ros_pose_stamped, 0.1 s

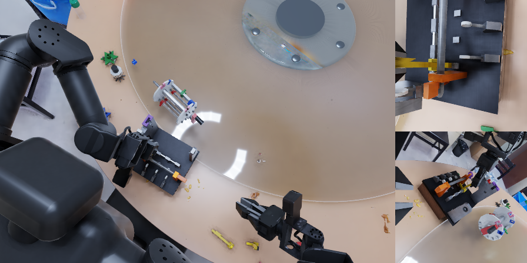R 242 -333 238, 4 84 -54, 81 -34 -47, 17. L 268 38 149, 36 4 -93, -5 100 2, 13. Camera 162 -221 1010, 26 16 -95, 52 -85 0
right_pose: {position: {x: 0.2423, y: -0.3329, z: 0.2383}, orientation: {x: -0.784, y: -0.391, z: -0.237, w: 0.420}}
right_gripper: {position: 0.0168}
left_pose: {position: {x: 0.2679, y: 0.0376, z: 0.1486}, orientation: {x: -0.024, y: 0.982, z: 0.017, w: 0.186}}
left_gripper: {position: 0.0135}

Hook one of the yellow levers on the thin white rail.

right_pose: {position: {x: 0.2424, y: -0.3329, z: 0.2384}, orientation: {x: -0.784, y: -0.391, z: -0.237, w: 0.420}}
right_gripper: {position: 0.0177}
left_pose: {position: {x: 0.2565, y: 0.0371, z: 0.1477}, orientation: {x: -0.020, y: 0.983, z: 0.017, w: 0.182}}
left_gripper: {position: 0.0065}
